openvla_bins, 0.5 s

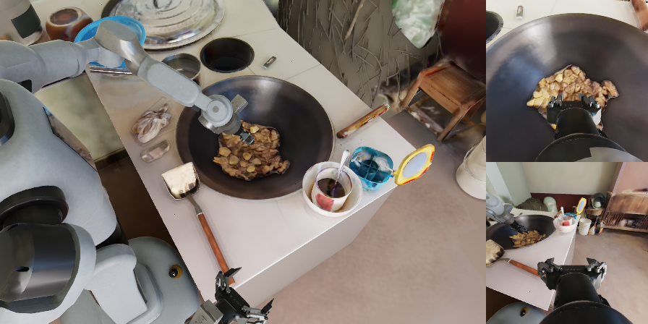R 35 293 792, 56 -18 81, 73 57 -38, 102. L 21 -89 1254, 35 22 91, 68 61 -40, 49. Camera 936, 0 -55 -83

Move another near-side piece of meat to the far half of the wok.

128 128 128 128 128 128 255 120 163 113 127 109 102 126
